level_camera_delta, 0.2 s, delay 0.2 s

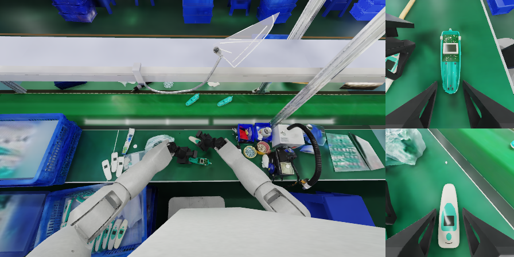R 55 944 365, -61 71 37, 51 -1 86, 55. L 0 944 241, 57 82 -10, -17 -1 -99, 51. Base. Camera 963, 1 90 44, 100 -2 0

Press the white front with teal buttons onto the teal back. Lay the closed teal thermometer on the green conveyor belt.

R500500500500500500492 L500500500500500500491 B500500500
